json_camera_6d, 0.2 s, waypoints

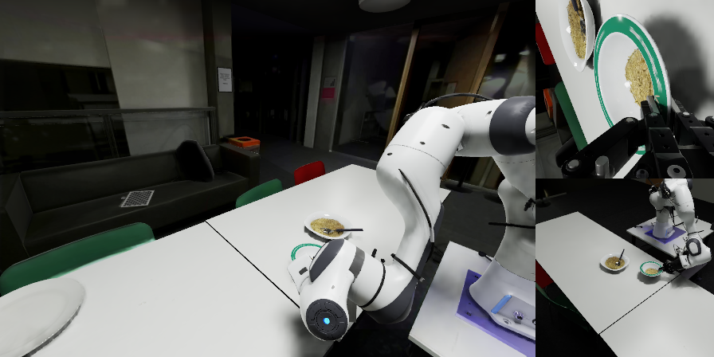R 146 307 690, 14 20 97, -16 97 -17, 12. Camera 609, 3 -93 -38
{"arm": {"position": [0.146, 0.307, 0.690], "rotation": [0.977, 0.128, -0.168, -0.157, 0.972, -0.174], "gripper": 0.012}}

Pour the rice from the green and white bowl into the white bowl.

{"arm": {"position": [0.154, 0.294, 0.683], "rotation": [0.980, 0.101, -0.173, -0.132, 0.975, -0.180], "gripper": 0.000}}
